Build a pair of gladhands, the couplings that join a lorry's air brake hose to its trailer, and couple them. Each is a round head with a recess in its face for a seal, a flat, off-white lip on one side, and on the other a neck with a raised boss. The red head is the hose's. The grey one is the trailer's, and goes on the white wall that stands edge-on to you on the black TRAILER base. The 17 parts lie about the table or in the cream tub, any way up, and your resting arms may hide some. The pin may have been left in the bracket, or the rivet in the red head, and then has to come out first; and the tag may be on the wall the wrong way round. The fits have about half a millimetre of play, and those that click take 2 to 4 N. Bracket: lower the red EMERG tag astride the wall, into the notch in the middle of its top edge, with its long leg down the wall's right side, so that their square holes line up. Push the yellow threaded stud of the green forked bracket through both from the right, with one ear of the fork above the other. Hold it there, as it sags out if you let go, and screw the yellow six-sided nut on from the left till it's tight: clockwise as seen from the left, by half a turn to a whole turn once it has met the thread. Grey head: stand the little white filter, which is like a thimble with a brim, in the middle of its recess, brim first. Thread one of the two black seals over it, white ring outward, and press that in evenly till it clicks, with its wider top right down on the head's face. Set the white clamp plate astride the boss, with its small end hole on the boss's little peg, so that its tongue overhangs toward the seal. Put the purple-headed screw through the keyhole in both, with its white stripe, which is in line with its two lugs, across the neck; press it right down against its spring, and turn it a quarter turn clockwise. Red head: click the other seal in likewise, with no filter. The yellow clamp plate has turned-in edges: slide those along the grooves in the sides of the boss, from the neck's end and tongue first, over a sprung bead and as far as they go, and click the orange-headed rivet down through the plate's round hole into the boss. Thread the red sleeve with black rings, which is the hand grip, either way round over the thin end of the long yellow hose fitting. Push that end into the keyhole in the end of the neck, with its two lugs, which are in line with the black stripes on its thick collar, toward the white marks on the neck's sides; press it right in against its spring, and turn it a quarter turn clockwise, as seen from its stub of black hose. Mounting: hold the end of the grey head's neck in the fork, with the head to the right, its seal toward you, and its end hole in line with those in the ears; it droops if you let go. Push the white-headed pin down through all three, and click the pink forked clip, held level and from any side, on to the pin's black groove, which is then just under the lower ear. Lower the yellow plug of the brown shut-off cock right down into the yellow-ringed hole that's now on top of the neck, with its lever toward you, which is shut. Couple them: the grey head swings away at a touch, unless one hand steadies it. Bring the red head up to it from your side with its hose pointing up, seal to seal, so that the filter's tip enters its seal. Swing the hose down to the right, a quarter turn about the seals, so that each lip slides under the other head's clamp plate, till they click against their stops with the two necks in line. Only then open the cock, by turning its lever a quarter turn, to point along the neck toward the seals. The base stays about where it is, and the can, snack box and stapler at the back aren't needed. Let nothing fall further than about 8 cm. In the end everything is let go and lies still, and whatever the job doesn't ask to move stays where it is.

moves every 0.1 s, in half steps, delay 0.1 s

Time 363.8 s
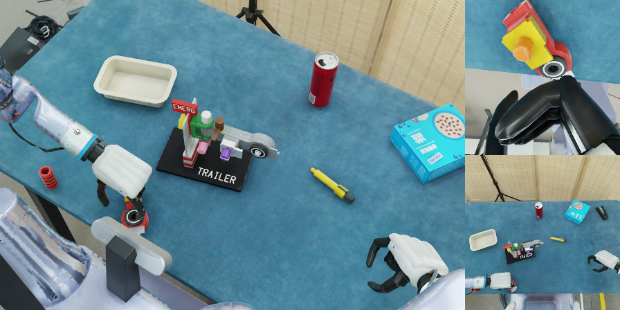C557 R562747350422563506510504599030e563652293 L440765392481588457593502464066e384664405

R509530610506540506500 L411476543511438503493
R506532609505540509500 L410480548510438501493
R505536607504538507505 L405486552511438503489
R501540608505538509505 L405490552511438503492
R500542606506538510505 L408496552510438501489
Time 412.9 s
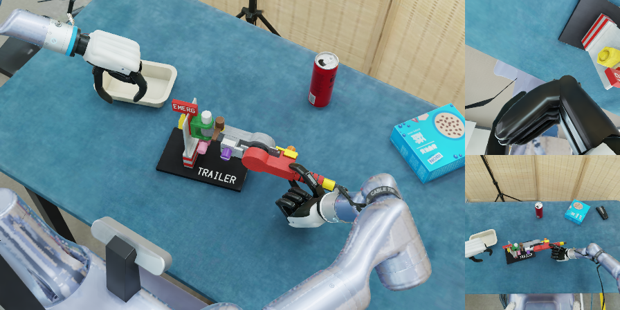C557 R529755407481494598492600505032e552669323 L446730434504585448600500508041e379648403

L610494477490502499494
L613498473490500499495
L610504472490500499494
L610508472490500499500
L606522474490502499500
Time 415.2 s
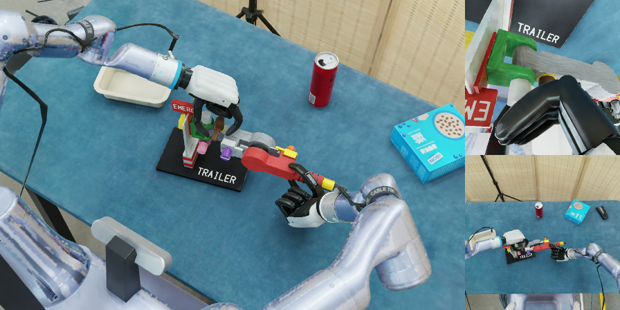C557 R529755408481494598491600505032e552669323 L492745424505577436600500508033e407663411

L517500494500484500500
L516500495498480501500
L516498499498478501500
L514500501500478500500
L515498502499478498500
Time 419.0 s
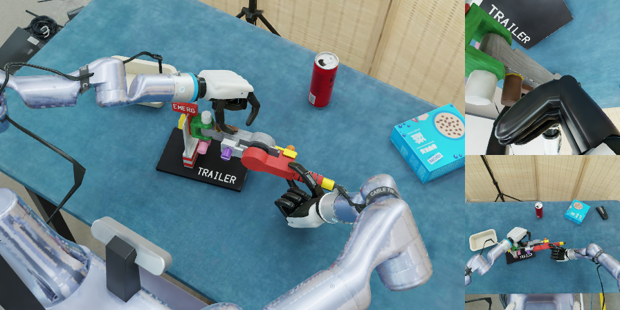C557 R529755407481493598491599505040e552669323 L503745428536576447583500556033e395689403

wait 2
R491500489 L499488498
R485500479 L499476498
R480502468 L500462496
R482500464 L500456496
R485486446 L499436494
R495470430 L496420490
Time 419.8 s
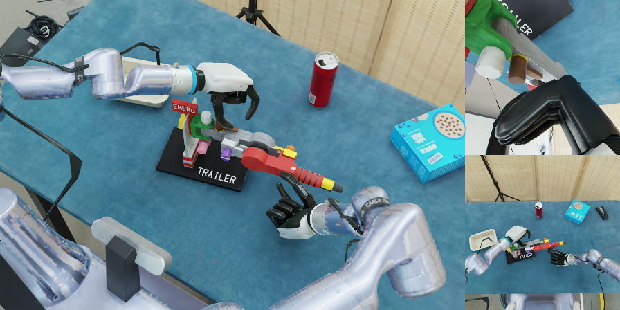C557 R523754400481494598491599505040e555665319 L502738427536576446583500556033e393684405

R502468435 L499422491
R502472447 L498434492
R501484471 L497464495
R503494493 L501488497
R502498503
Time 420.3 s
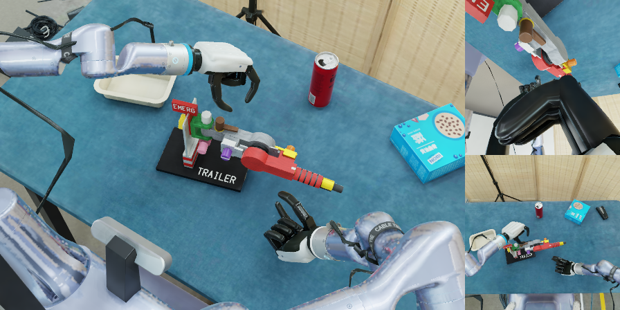C557 R523749387481494598491600504041e560657309 L502723426536576447583500556033e392673408

hold
hold
hold
hold
hold
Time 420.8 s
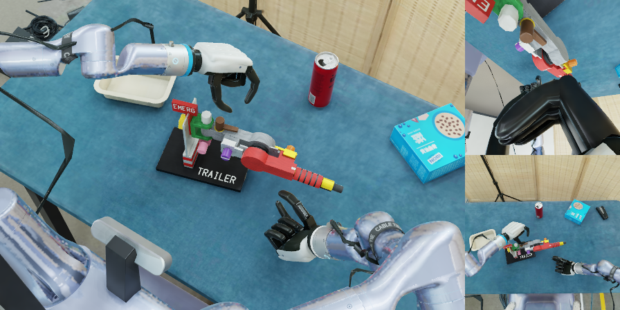C557 R523749387481494598491600505041e560657309 L502723425536576447583500556033e392674408

hold
hold
hold
hold
hold
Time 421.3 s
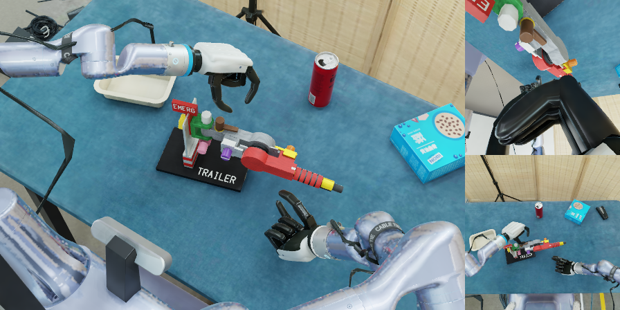C557 R523749387481494598491600505041e560657309 L502723425536576447583500556033e392674408

hold
hold
hold
hold
hold
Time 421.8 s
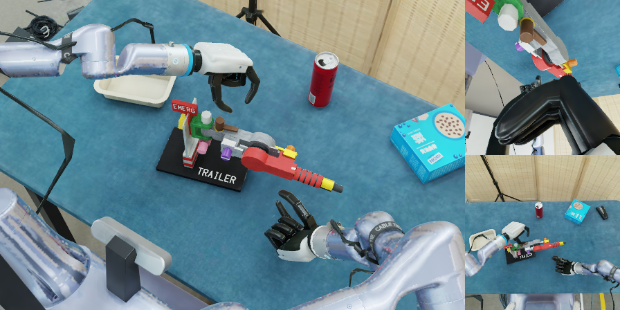C557 R523749387481494598491600505041e560657309 L502723425536576447583500556033e392674408

done
